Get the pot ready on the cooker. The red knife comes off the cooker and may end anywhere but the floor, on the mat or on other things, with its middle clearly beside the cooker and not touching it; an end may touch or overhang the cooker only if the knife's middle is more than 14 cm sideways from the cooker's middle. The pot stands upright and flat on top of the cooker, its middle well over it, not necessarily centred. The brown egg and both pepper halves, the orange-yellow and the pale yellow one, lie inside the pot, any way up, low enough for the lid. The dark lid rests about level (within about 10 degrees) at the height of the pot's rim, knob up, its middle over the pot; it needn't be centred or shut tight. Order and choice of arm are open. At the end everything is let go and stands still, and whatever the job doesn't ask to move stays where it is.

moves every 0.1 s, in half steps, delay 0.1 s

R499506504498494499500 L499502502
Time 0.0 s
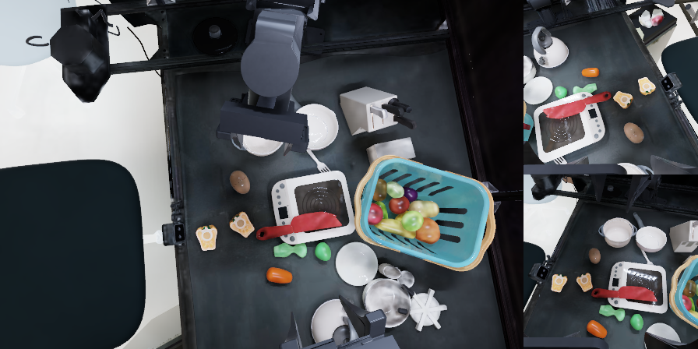C583 R521611214477569569595500532074 L500620275488569429401500517073

R498512506496490499500 L499504504502502501500
R492524512494474498500 L497510510504504499500
R490538520491462495500 L497514516506506500500
R487554528487452494500 L494524527509510498500
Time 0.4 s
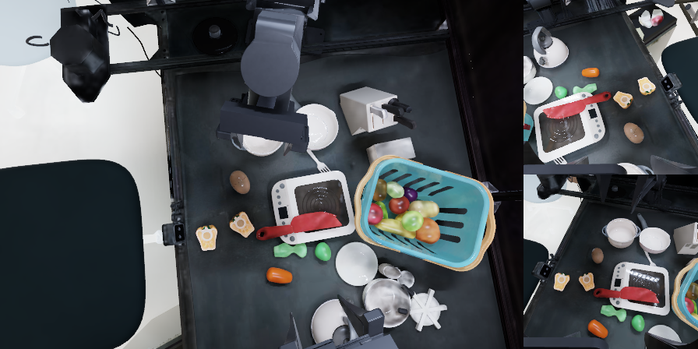C583 R520611214473568568593501537074 L500620275488569429401500517073

R482564532484446491500 L491534537513514498500
R479564529484442491495 L490548547518518495495
R480560525486440492495 L489564555525520495495
R482560519486440492492 L488574561529522494492
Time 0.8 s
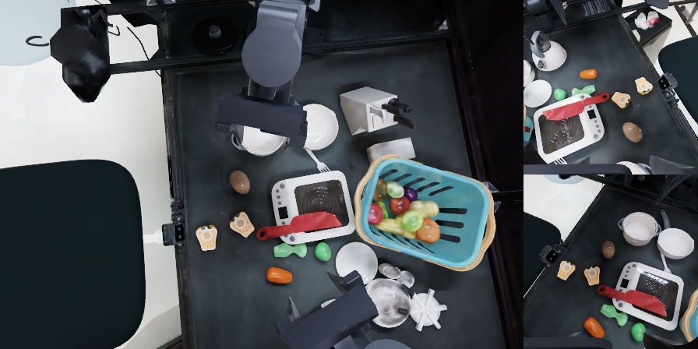C583 R519618220462573557583500556068 L500620276486568428402501521067

R485564514485440489492 L486576567531524493492
R487570509481440488492 L485574571531524493492
R488572505481440488492 L486572573531524493492
R491574502479442485492 L486572573531524493492
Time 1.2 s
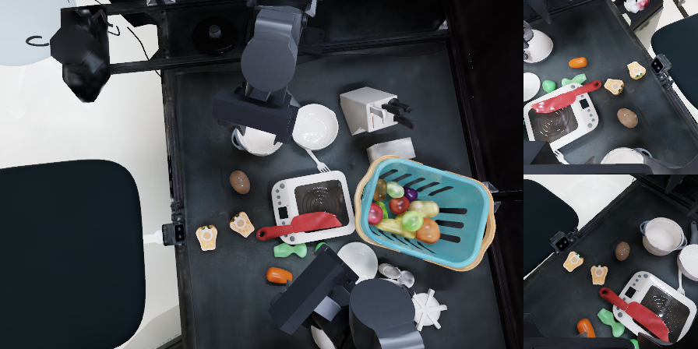C583 R516624226452576544565498576055 L498626282482573435404502529054

R494574500479442485495 L488572574531524493492
R494574498481442486500 L488572574532524491493
R494574498481442486500 L487572576532524491492
R495574494481442486500 L487570576530524490500
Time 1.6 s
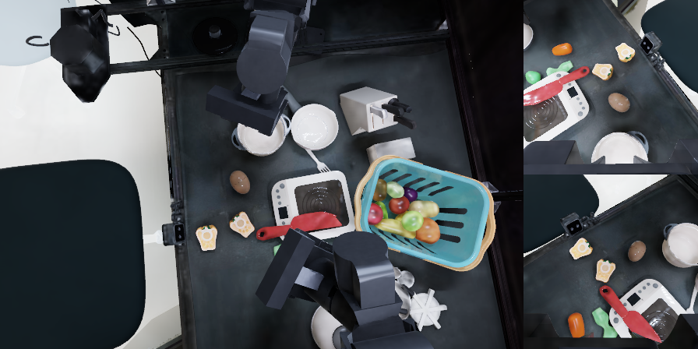C583 R514631230448581528544497590045 L496631288478579442407502538034

R495574496482442484500 L490570574530522490500
R495574494482442484500 L492568575530522490500
R494574494482442484500 L494566574530522490500
R494574492482444484500 L495562572528522490500
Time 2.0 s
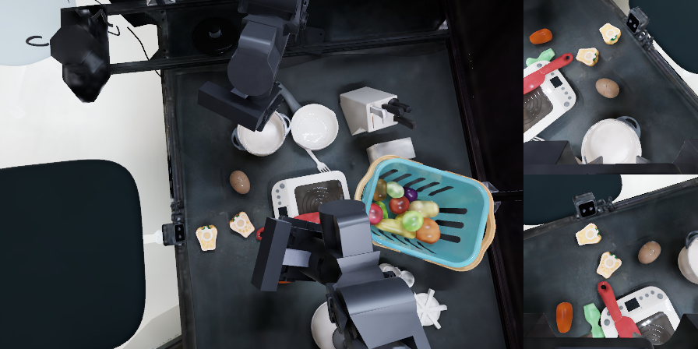C583 R514639235449585514520496598046 L494637294476583450411502546039

R493570488482446484500 L496558568526518491500
R495562482483456487500 L498550560523516492500
R500556479483462487500 L501544552523512494500
R504552480485468487500 L503538547521510494500
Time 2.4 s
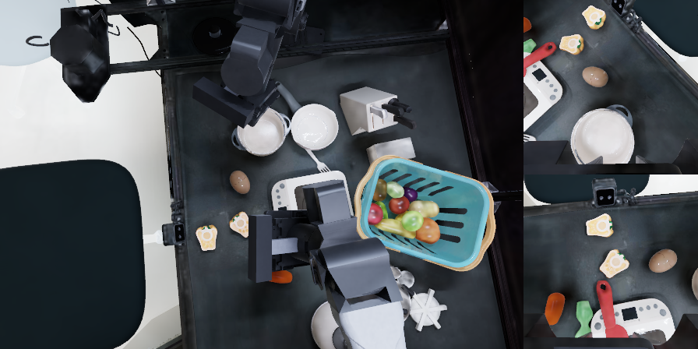C583 R512645237451587502498496600046 L493642299475587456415502553039

R505550483486470485500 L501538546521510494500
R505552483486474485500 L501538546521510494500
R506552481485476487500 L503538545521508494500
R507550483485476487500 L506538544521506494500
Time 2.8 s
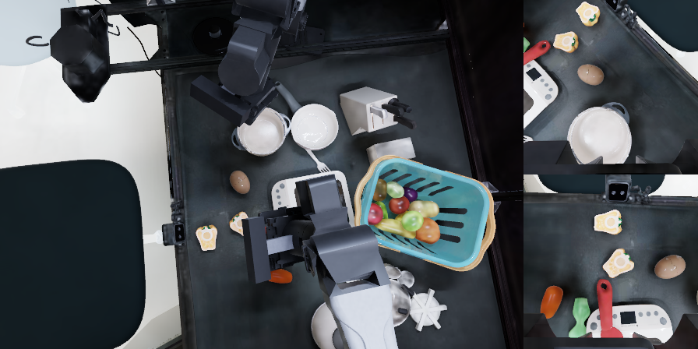C583 R511647239454589497486496599046 L492642300475587458417502555039

R507550485485478487500 L506538544519506493500
R507546483485482487500 L506538544519506493500
R507542477485486489500 L506534542518506495500
R508538475485490489500 L507530538516504494500
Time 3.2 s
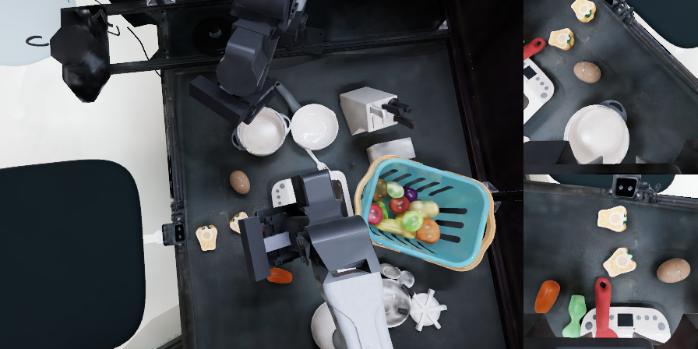C583 R511649240456590494479496598046 L492644301475588460417502556039

R509534476484492491500 L508530536516504494500
R509534478484494491500 L508530536516504494500
R509534478484494491500 L508530536516504494500
R506532479486496492500 L507526531516504496500
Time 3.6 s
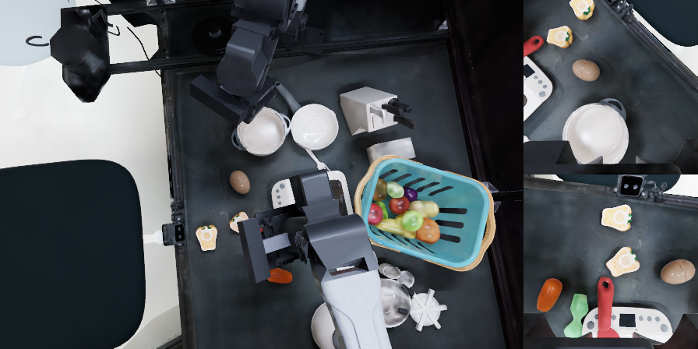C583 R511651239457590492476498597046 L492645303475589461418502557039

R505522485491496495500 L504514522509502497500
R503508490 L500506508
R502502494
R501502496
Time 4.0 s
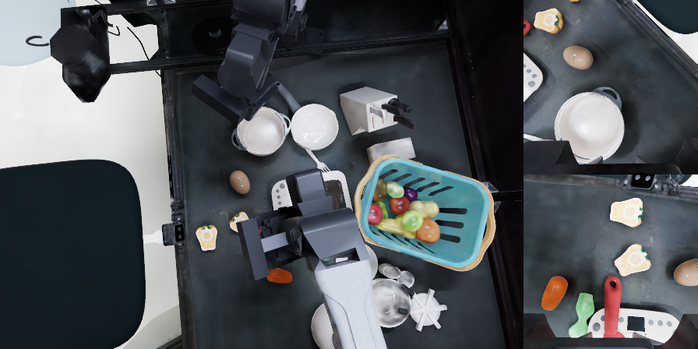C583 R512654237460591487474502597046 L493647306477591466418500558039

R501502496
R501502498
hold
hold
hold
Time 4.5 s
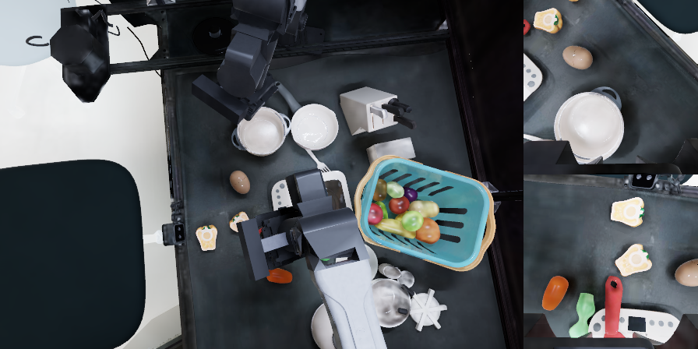C583 R512654237460591487474503597046 L493647306477591467418500558039

hold
hold
hold
R488504498500504500500 L498514499
R476510497500508500500 L496528501
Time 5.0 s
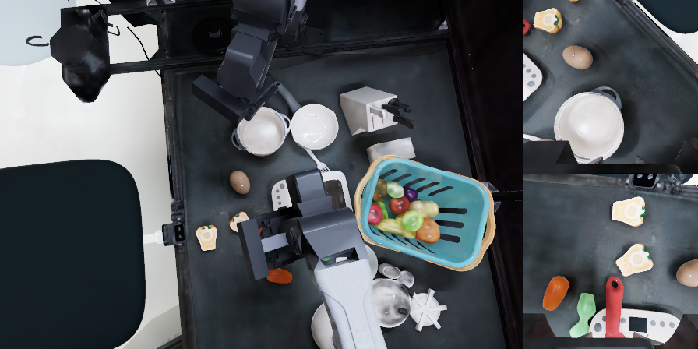C583 R512654237460591486474503597046 L493647306477591467418500558039

R458524494500508500500 L490554493
R444530500506508502500 L481568480
R448520512510508503500 L480556469493498504500
R460518521513508504500 L479548460491498503500
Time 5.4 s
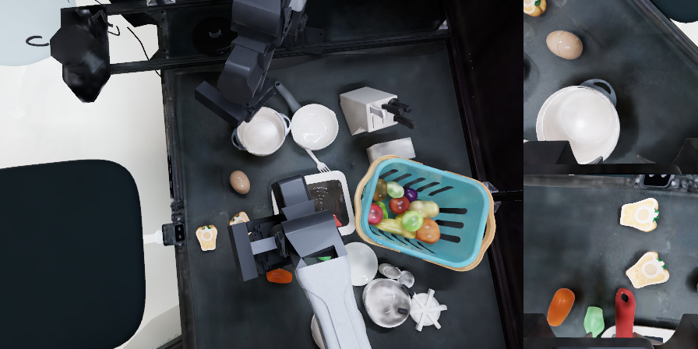C583 R507660232462590481475510596046 L492657309477593471419498559039

R474518530515508505500 L479540452488496505500
R483522528515506505500 L479532452488498505500
R488520526513506504500 L481526459489498503500
R491512531515506505500 L486512464489498503500
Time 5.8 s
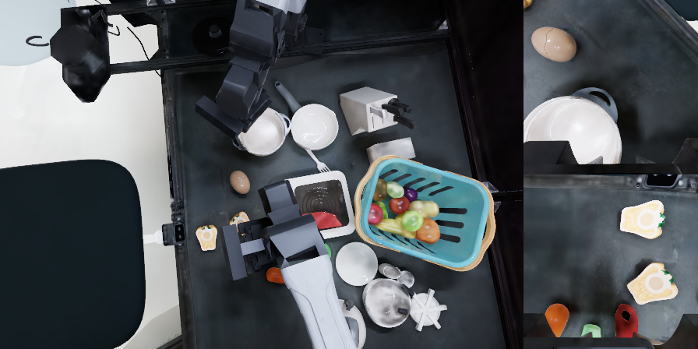C583 R504666231462591481476510597046 L491664306477593471419498559039

R491506531515504505500 L488504469489498503500
R493502529513504504500 L492502477491496502500
R492498527511504503500 L495502482494496500500
R494496525511504503495 L498502487496496501495
